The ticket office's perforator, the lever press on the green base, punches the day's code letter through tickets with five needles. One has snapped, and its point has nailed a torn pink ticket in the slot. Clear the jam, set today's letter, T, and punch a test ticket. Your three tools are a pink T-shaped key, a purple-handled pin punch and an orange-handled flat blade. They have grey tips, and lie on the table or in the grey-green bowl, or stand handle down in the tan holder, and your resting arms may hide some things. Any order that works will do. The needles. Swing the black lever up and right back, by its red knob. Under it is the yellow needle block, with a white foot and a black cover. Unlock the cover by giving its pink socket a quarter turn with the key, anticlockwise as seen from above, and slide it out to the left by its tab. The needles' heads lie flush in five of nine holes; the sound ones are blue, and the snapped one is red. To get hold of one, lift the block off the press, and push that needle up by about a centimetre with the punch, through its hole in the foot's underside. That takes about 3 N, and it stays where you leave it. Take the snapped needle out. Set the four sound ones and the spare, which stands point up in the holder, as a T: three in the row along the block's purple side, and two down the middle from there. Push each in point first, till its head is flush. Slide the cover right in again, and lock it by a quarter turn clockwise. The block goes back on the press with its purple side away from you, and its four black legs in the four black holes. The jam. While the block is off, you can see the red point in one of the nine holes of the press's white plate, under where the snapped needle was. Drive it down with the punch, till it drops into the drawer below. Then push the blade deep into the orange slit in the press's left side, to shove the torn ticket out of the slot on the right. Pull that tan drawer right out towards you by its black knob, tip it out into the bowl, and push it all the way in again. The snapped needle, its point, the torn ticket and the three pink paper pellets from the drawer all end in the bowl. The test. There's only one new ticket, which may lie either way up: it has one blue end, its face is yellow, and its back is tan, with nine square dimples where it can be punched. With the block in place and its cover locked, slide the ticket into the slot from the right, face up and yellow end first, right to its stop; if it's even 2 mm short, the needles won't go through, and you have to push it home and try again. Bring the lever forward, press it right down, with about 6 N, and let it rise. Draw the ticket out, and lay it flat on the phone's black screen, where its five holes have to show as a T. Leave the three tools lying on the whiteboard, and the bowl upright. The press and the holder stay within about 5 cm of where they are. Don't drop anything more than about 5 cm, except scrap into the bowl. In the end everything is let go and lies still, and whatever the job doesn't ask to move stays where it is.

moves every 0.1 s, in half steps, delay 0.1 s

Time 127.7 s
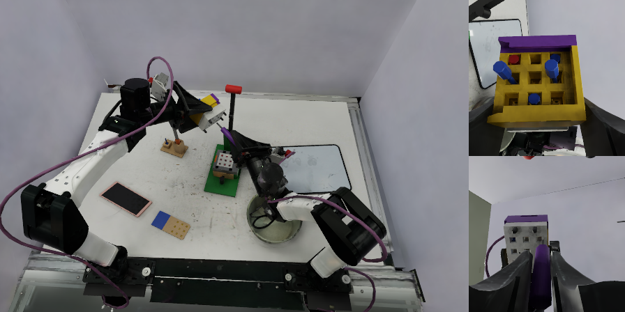C558 R497672377468487594463593501016 L478655385580528553537407494067

hold
R501496497
R501496497
R513494494
R523494492503500501490
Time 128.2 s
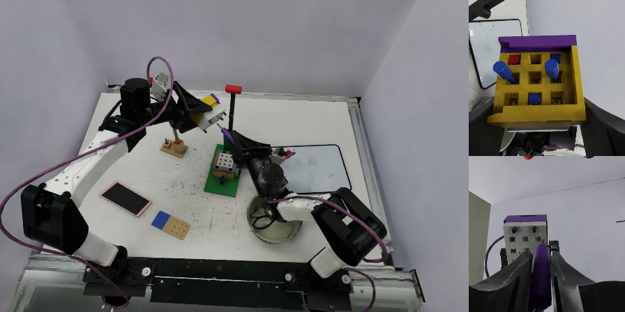C558 R497672377468487594463593501016 L478655385580528553537407494067

R523494492
R502492496
R481492500
R477494501
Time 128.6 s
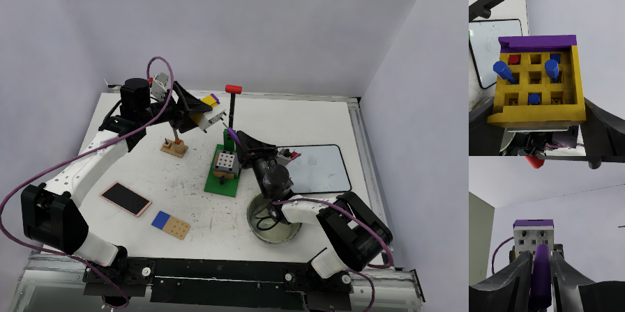C558 R501672377470486594463593502016 L478655385580528553537407494067

R474492505
R472490509
R469490511
R467486515
R465484516
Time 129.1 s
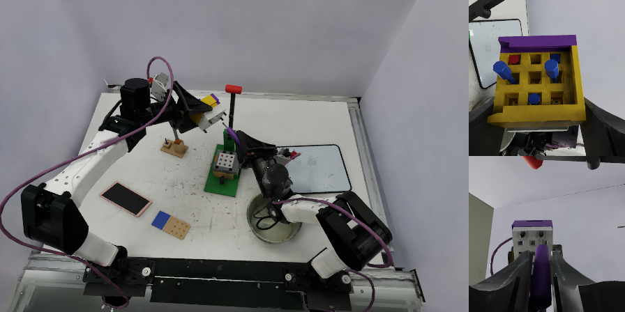C558 R501672378470486594464593502016 L478655385580528553537407494067

R467486512
R471486510
R473490506
R474490505
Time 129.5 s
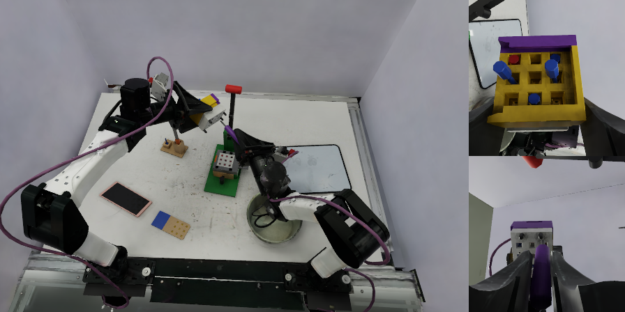C558 R500671378470486594464593502016 L478655385580528553537407494067

R474488505
R474488505
R479490504
R489496502
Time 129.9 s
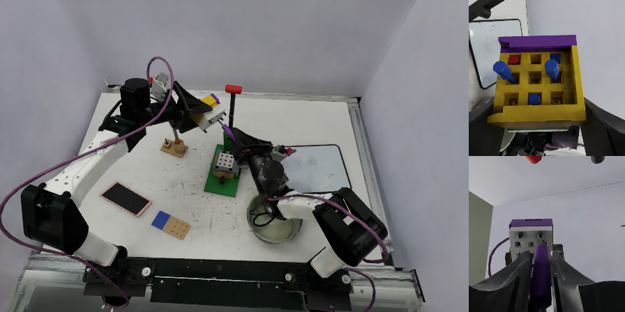C558 R497670379469486594463593502016 L477655385579528554537407494067

R496496501
R496496501
R497496499
R497496499
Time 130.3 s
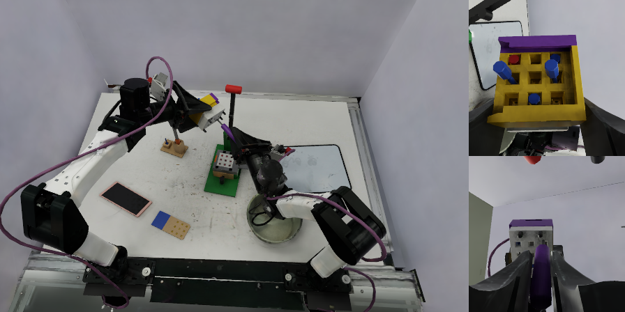C558 R497670380469486594463593502016 L477656386579528554537407495067

R498496497
R499496498
R499496498
R499496498
R499496498
R499496498
R499496498
R508500487
R517504482
R521506477
R519508478
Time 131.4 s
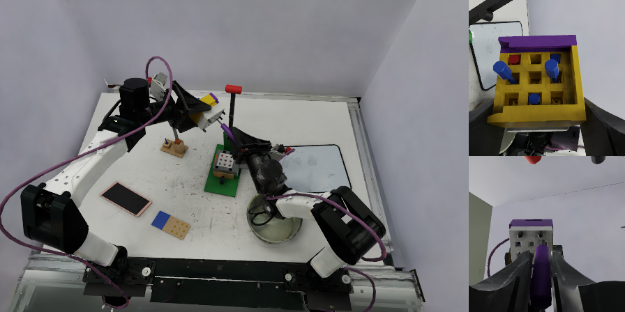C558 R497670379469486594464593502016 L477655386579528554537407494067

R518508481
R521514484 L499502506
R525520484497500499490 L499502506
R525520484 L499502506
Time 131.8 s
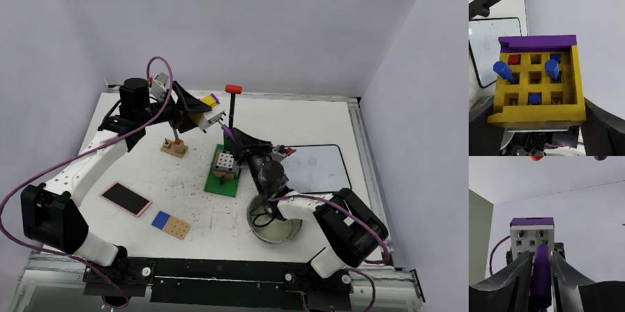C558 R497670378468485594463593502016 L477655385581528552536407494067

R520516487 L499502506
R512514492 L499502506
R508516495 L499502506
R507514500 L499502506
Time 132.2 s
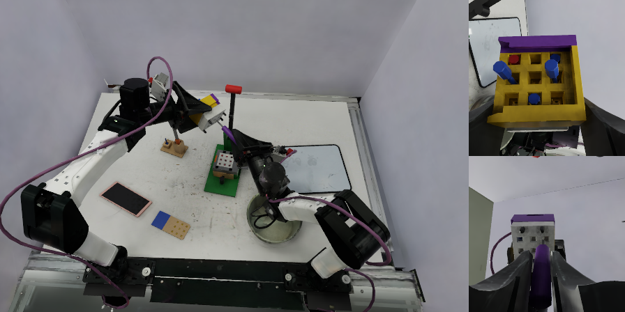C558 R498670377467485593463593502016 L477655385580528552536407494067

R502512503 L498500504
R505514504
R506514506
R507514507494504499490
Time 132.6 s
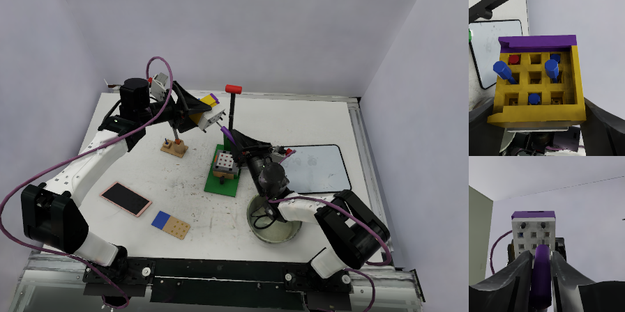C558 R497670377467485593463593502016 L477656386580528554537407495067

R509514506496504501490
R509512506
R509514506496504501490
R509514506
R508514504
R508510504
